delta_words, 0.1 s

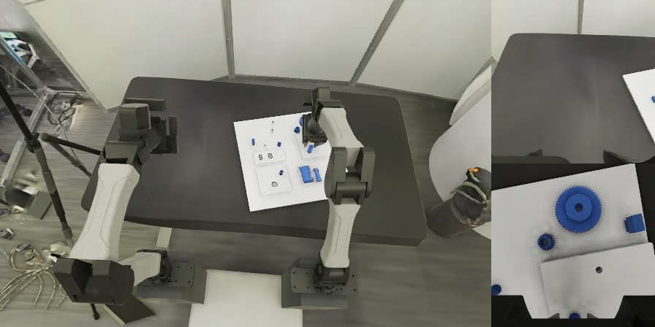R 240 887 549, 0 95 31, 100 0 -2, 32. L -245 702 444, 3 66 75, 100 1 -5, 73. Camera 934, 0 88 47, 100 0 0

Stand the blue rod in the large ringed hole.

R right 1 down 10 near 11 tipnear 2 close 1 L right 0 tipaway 0
